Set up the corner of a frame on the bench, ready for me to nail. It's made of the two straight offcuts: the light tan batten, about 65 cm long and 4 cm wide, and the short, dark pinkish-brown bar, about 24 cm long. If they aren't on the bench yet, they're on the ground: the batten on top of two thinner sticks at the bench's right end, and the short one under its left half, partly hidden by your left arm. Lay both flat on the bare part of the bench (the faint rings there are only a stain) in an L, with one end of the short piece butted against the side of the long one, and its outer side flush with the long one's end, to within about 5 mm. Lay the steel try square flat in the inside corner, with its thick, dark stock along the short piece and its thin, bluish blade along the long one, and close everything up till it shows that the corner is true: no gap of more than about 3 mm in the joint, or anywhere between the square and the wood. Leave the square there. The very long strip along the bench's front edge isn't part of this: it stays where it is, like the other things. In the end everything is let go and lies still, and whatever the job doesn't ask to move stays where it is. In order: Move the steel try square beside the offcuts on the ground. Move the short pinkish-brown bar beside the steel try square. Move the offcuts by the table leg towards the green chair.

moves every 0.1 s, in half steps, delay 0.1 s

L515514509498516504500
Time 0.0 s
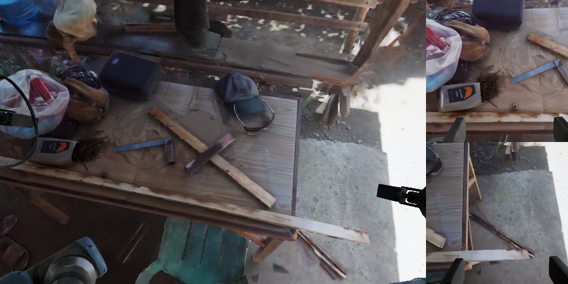C559 R606645309512589545598498479087 L384641353508587549598502482087

L528528518497530506500
L549550530493552513494
L555558535493562515494
L568570542494574519491
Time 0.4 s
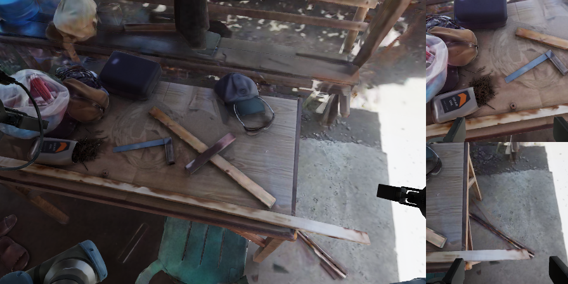C559 R606645309512589545598498479087 L390646357513589544592506462085

L570574544493578517500
L576580546494580519494
L574580544494580519500
L576578544496580518494
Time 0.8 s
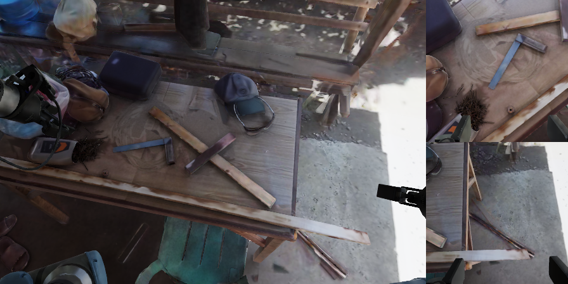C559 R606645309512589545598498479087 L402660365522592532562512423077

L574580544496580518500
L576578544498580518494
L574580544500582518500
L576580544500582518494
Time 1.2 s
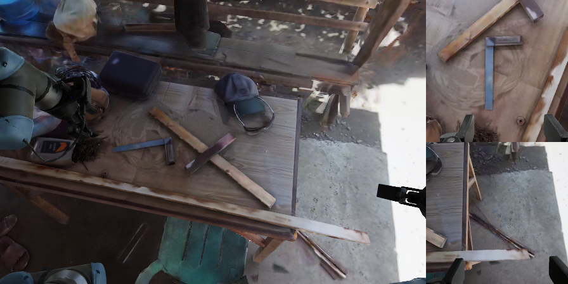C559 R606645309512589545598498479087 L416674372523595518516515402071

L576582544500582518500
L576582544502580518494
L576582542502580518500
L576582544502580518500
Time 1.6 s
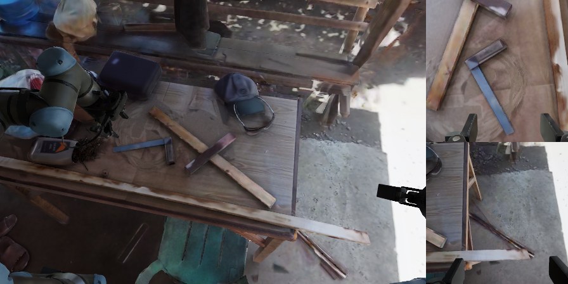C559 R606645309512589545598498479087 L430689380519598507464514408065

L578584543502580518500
L576586544501580516500
L578586543501582516500
L572580540501576516500
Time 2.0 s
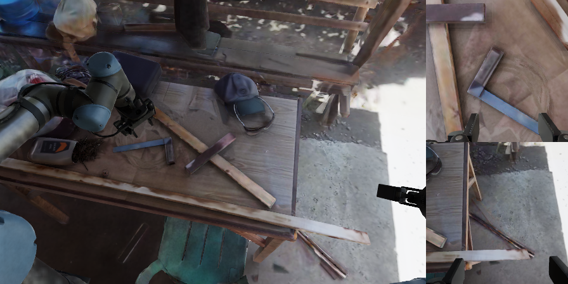C559 R606645309512589545598498479087 L443704387510599501423508437063

L568574538503570514500
L553560530503556512500
L544548526503546510500
L525526514501524506500
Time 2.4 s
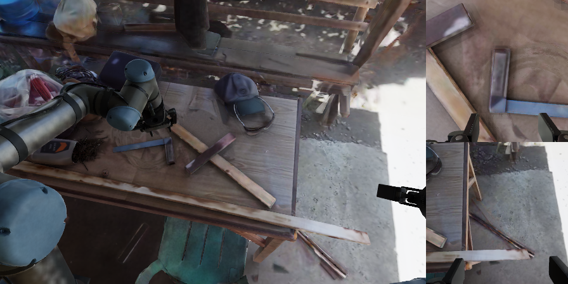C559 R606645309512589545598498479087 L455717393502600500404501473063

L513510507500510502500
hold
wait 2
L502524496
L501550492
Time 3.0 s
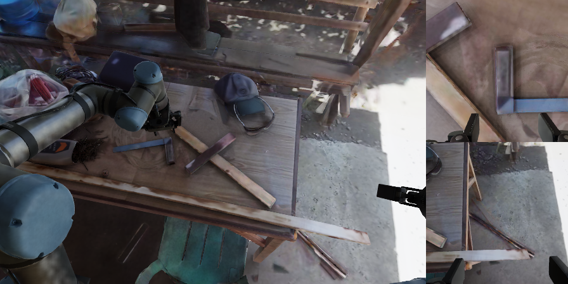C559 R606645309512589545598498479087 L457719395500600500402500481063

L503582486
L505594484
L505592486
L503582490
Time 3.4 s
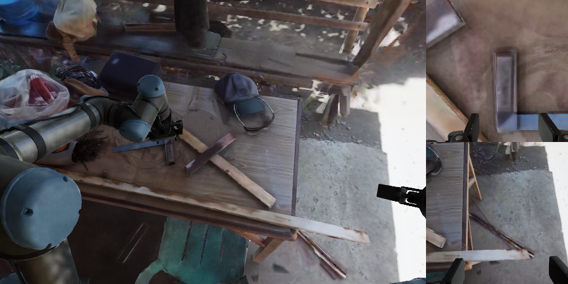C559 R606645309512589545598498479087 L457733393500600500402500481063

L499562494
L500552496
L500536498
L500532498
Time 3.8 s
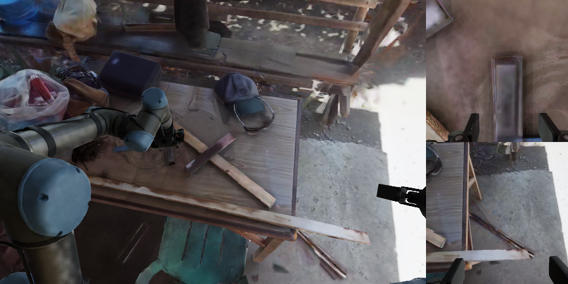C559 R606645309512589545598498479087 L457744392500600500402500481063

L500518498500500500460
L500510498500500500460
L500502498500500500460
L500502498500500500460
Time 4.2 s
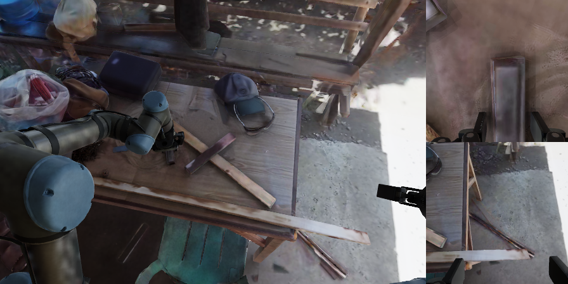C559 R606645309512589545598498479087 L457746392500600500402500481041

L500502500500500500467
L500502498500500500468
L500502498500500500468
hold
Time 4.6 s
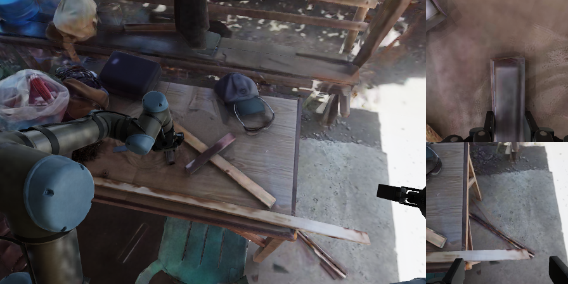C559 R606645309512589545598498479087 L457746392500600500402500481032

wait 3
L500490498
L500478498
L500460498
L502450502
L502442502
L502438502
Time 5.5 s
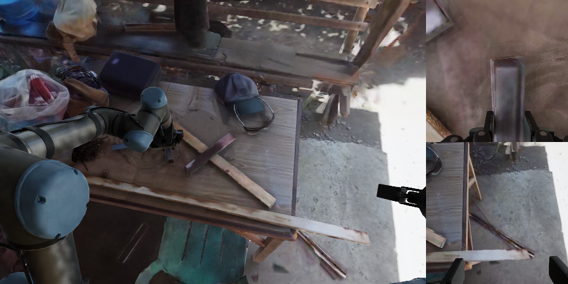C559 R606645309512589545598498479087 L457740391500600500402500481032

L500456502
L500478502
hold
hold
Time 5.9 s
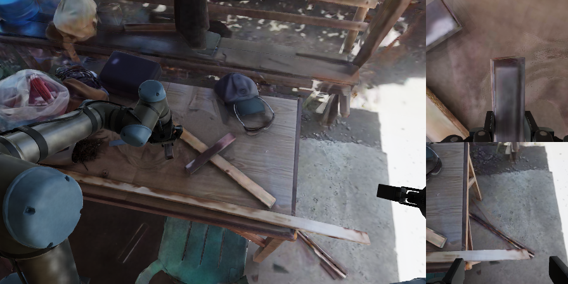C559 R606645309512589545598498479087 L457734391500600500402500481032

hold
L498496502500486500490
L494496503500472500490
L486496503500452500490
L480496504500444500490
L472496504500434500490
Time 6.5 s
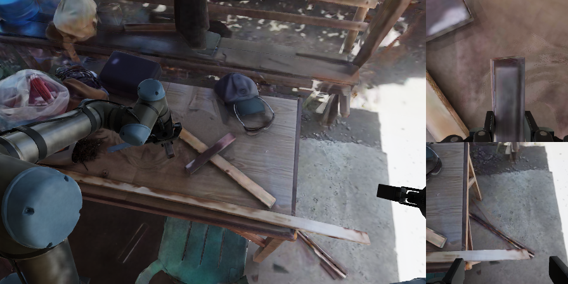C559 R606645309512589545598498479087 L456733392500600500407500462032

L470496505500432500490
L464498505500430500490
L462498507498430500490
L459498508498430500490
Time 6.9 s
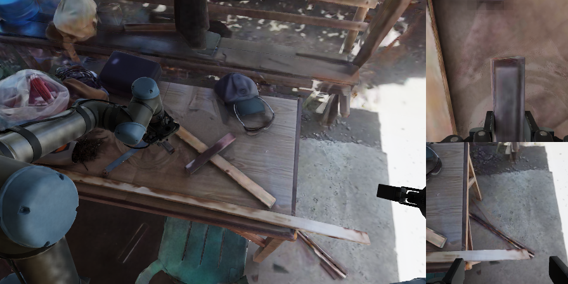C559 R606645309512589545598498479087 L451732393500600500431500427032

L459498508498428500490
L457498508500428500490
L455500508500428500490
L453500508500430502490
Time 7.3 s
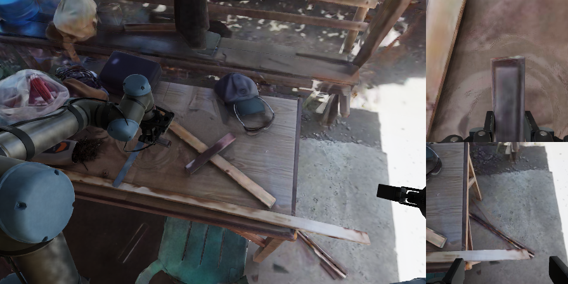C559 R606645309512589545598498479087 L444732395500600500469500405032

L455500508500430502490
L455502508500430500490
L455502508500428500490
L457502508500430500490
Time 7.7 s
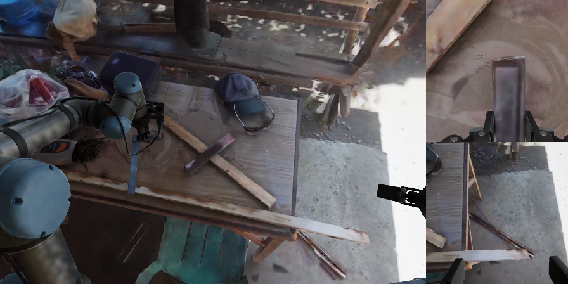C559 R606645309512589545598498479087 L436732396500600500513500401032

L459502508498430500490
L460502507500430500490
L462504507500428500490
L466506505500428500490
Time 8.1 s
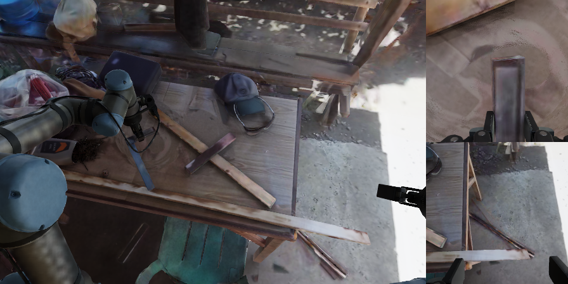C559 R606645309512589545598498479087 L429732398500600500554500416032

L466506505500428500490
L472508502498430500490
L476506504498430500490
L486510501498432500490
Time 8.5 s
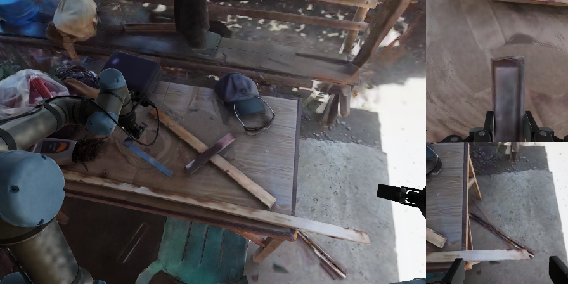C559 R606645309512589545598498479087 L423732399500600500585500448032

L492514501500434500490
L498538498500456500490
L498558498500476500490
L498562498498494500490
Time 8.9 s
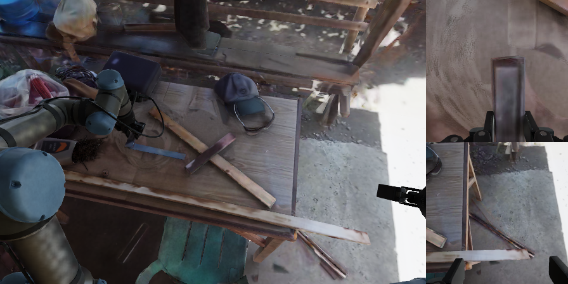C559 R606645309512589545598498479087 L422736400500600500598500480032

L498552498
L498540498
L500536496
L500522496500500500521
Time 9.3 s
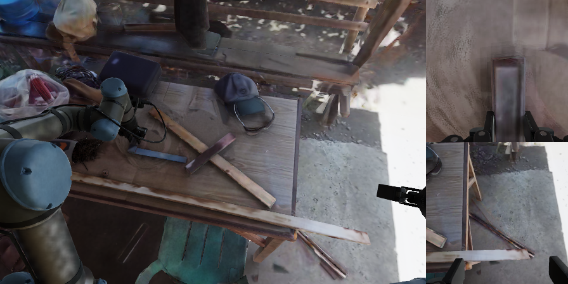C559 R606645309512589545598498479087 L422744400500600500598500482032

L500512496500500500521
L500504498500500500521
L500502498500500500516
hold
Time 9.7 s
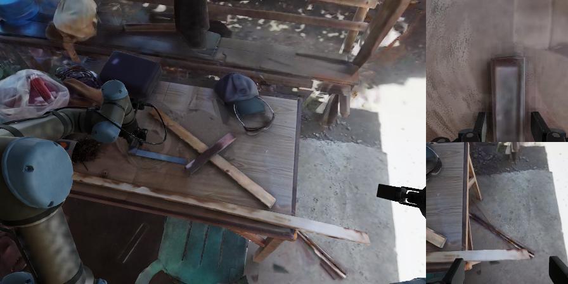C559 R606645309512589545598498479087 L422746400500600500598500482051

hold
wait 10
L500480500
L500458500
L510430499500502498500
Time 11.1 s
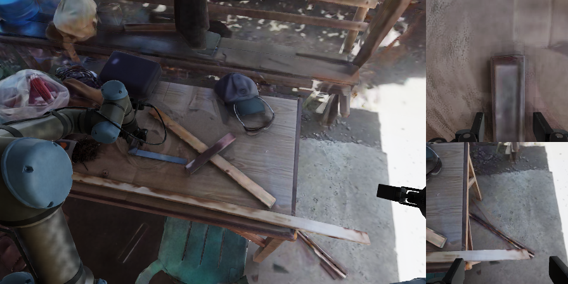C559 R606645309512589545598498479087 L422744399500600500598500482053

L520416498504504498500
L563428490511516493507
L601448483519524490507
L632474474523532486510
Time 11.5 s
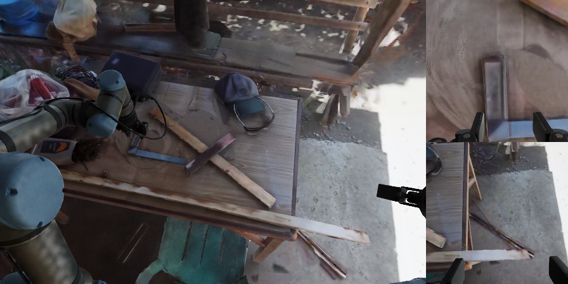C559 R606645309512589545598498479087 L428732398502600504597499477056

L634482474523532486500
L636490474523532486507
L638490474525532488500
L638490472525532488507
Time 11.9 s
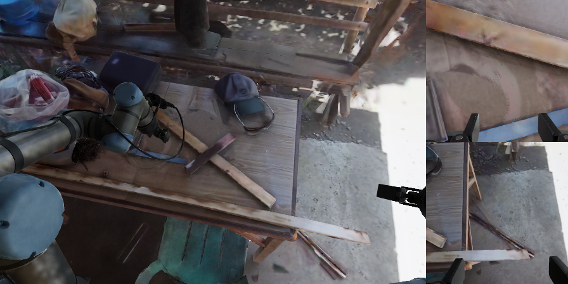C559 R606645309512589545598498479087 L452728394513598517590495458064

L638490472525532488500
L638490474523532486500
L638494472523532486500
L622494475521530488500
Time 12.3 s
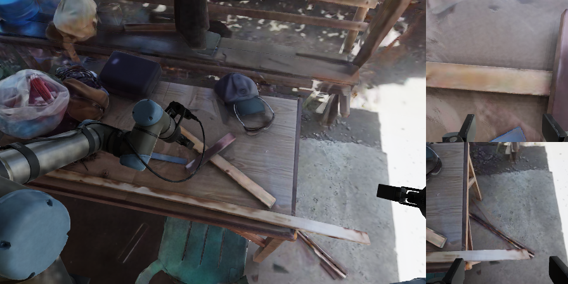C559 R606645309512589545598498479087 L477726389526592529580497440070

L606496477519526490500
L583498483513520493500
L569498486511516493500
L540500495506510495500
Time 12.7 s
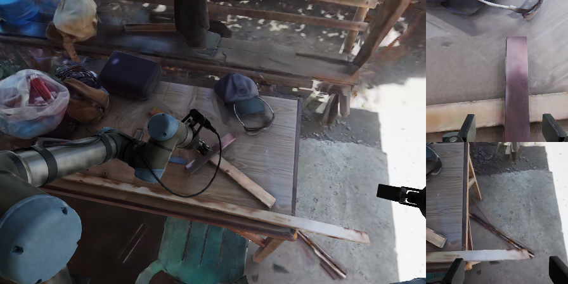C559 R606645309512589545598498479087 L495725385536587534570500428070

L518502496
hold
hold
hold
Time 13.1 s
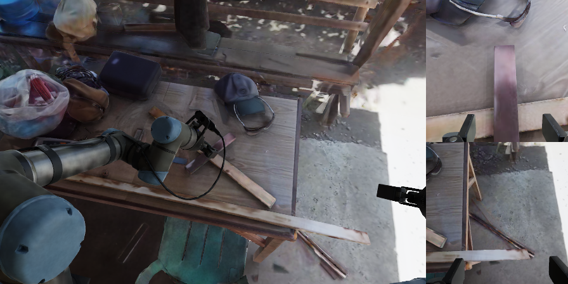C559 R606645309512589545598498479087 L499724385538586535567500426070

hold
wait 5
L509514509
L517528517
L530542525
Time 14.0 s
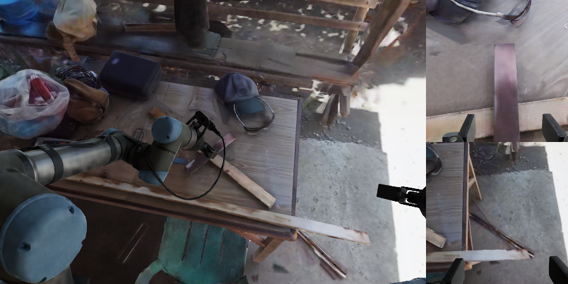C559 R606645309512589545598498479087 L499726386538586534567500426070

L534546527
L534544527
L528540524
L524530518
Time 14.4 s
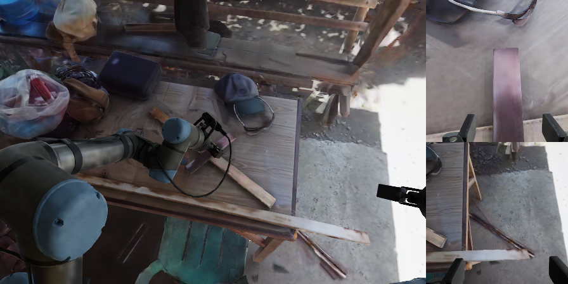C559 R606645309512589545598498479087 L505734390538586534567500426070

L519526516
L517518513
L513516511
L508508505500502500460
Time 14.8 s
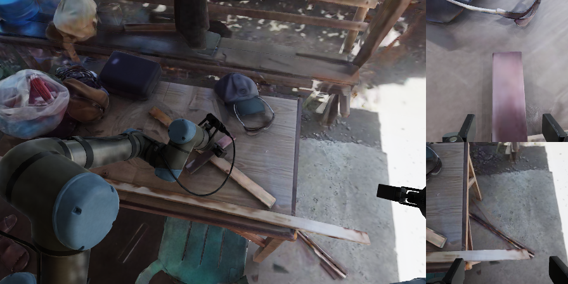C559 R606645309512589545598498479087 L508739393538586534567500426070

L504502504500502500460
L502498500502502500460
L502498502502500500460
L500498502502500500460
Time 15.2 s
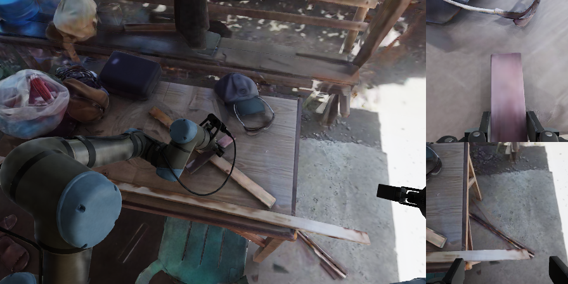C559 R606645309512589545598498479087 L508740393539586534566500425038

L502500500500500500464
L502500500500500500464
L502500500500500500464
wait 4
L500486500
L500474500
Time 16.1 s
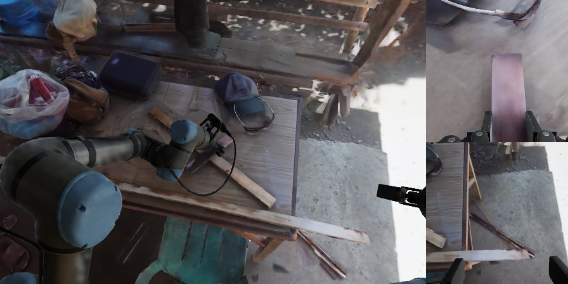C559 R606645309512589545598498479087 L509740394539586534567500425036

L496456504
L493444511
L493458509
L495476506
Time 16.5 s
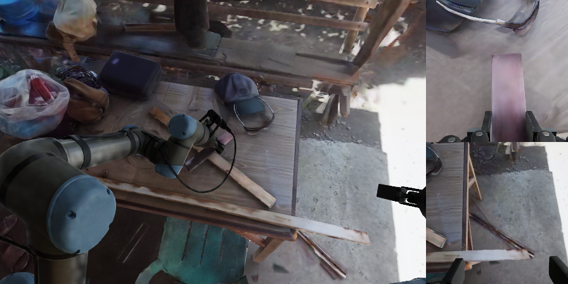C559 R606645309512589545598498479087 L508734394538586534566500425036

L498494502
L498494502
L500494502
L500494502
L500494502
L498494502
L498494502
L500494502
L500496502
L500496502
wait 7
R483514516498494500500 L484500505500496500490
R467530531498488500500 L467500511500494500490
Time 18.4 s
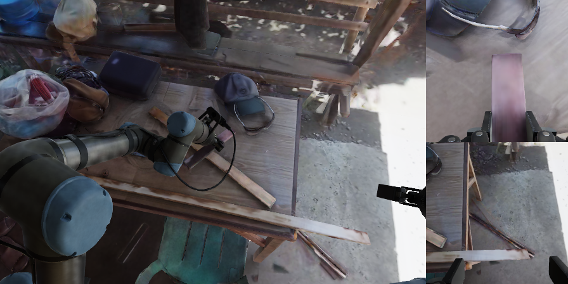C559 R606645309512589545598498479087 L508732395539586534567500425036

R440554553496478500500 L447500517500490500490
R427564563496474500500 L441502519500488500490
R410576574494470501494 L430502524498486500490
R402582579494468501494 L418502527498484500490
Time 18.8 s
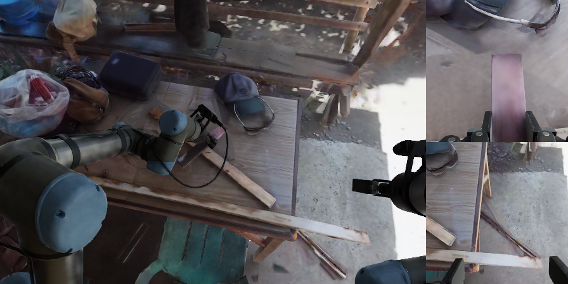C559 R596654318506590544600498492087 L499732398537585537571500430036

R397588581496466500492 L406500530498482502490
R395590581496466500500 L402502531500480502490
R394590579498468498500 L398502533500480500490
R394590579498468498500 L398502533500480500490
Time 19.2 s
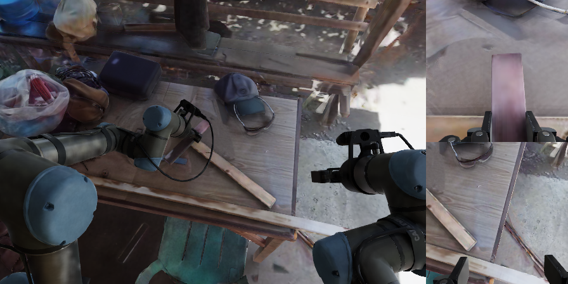C559 R578669333497591542599498512079 L483731404532586540578500438036

R394590575498468496500 L398502533498480500490
R394590575498468498500 L400502533498480500490
R392590574500470496494 L398502533498480500490
R392590574502470498494 L400502533500480500490
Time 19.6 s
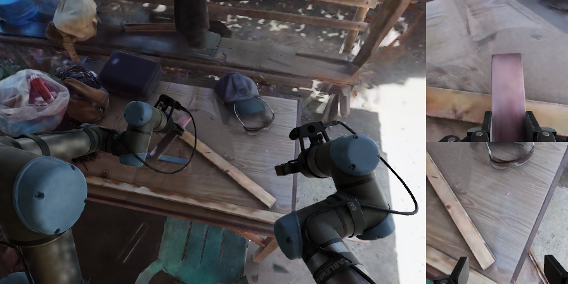C559 R559685347490591540595496532079 L464731410527586543585500448036

R392590572504470498493 L400500533500480500490
R392590574504470498500 L398502533500480500490
R392590572506470497500 L398504533498480500490
R392592572506470497500 L398506533498480502490
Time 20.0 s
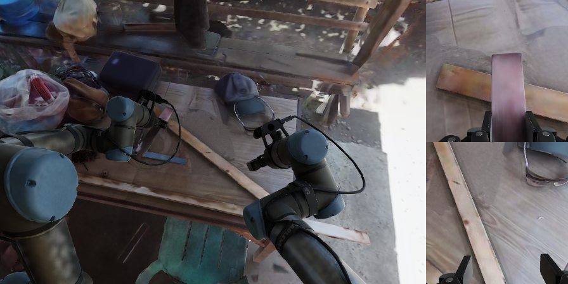C559 R539701360484591539587494548072 L447731416521586546591500459036

R392592570506470499500 L402510533498480500490
R390592570508470499500 L403512535500480500490
R391592568510472499500 L414516532500482500490
R393592565510472499500 L424518529500484500490
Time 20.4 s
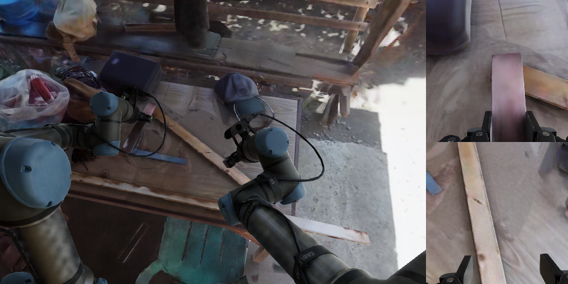C559 R520718372478589540577491563072 L429732422515586549596500470036

R407582558510476499500 L438518523498486500490
R418570549508478499500 L444518521498488500490
R439554535508484499500 L455514518498492500490
R448544531506488499500 L461516513498492500490
